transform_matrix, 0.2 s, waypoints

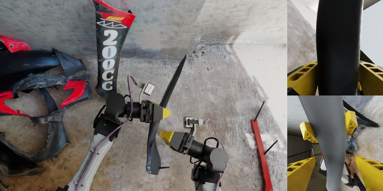R 388 -129 287, 42 91 2, 7 -1 -100, 94. L 466 -132 304, -4 -100 -2, -28 0 96, 73. Camera 342 -23 1026, 24 -5 -97, -1 -100 5
right matrix: 0.904 0.065 0.423 0.388 -0.423 -0.013 0.906 -0.129 0.065 -0.998 0.015 0.287; gripper: 0.094
left matrix: 0.960 -0.275 -0.041 0.466 -0.044 -0.005 -0.999 -0.132 0.275 0.961 -0.017 0.304; gripper: 0.073

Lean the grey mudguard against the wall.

right matrix: 0.899 0.065 0.434 0.397 -0.434 -0.013 0.901 -0.118 0.064 -0.998 0.016 0.291
left gripper: 0.032
